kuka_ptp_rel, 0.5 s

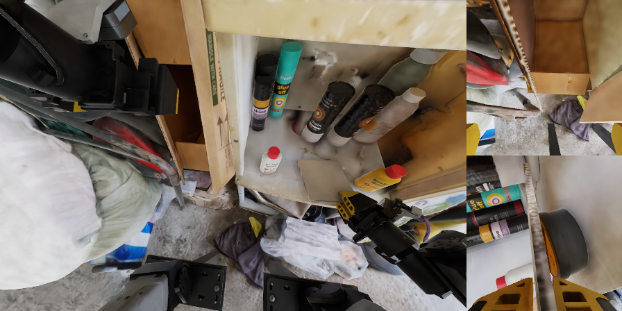R joints -61 94 27 -22 -71 11, 230 -239 50, 82 46 -33, -37 -1 -93, 9. L joints 12 76 97 -84 6 10, 271 189 302, 47 -1 -89, 0 -100 1, 93. Camera 108 12 454, 48 10 -87, 11 -99 -6

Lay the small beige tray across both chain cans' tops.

R: PTP_REL {A1 0.01, A2 -3.15, A3 1.19, A4 -4.22, A5 -1.51, A6 0.88}
R: GRIP(0.6)
